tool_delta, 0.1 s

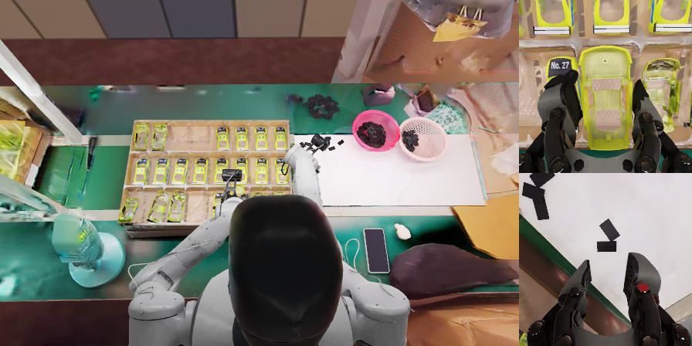R 220 1219 538, 28 91 32, 76 -1 -65, 40. L -71 1148 384, -1 85 53, 100 1 0, 57. Camera 1281, 1 92 39, 100 -1 0

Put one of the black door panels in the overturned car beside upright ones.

R498498502499498500499 L496500500500499498459
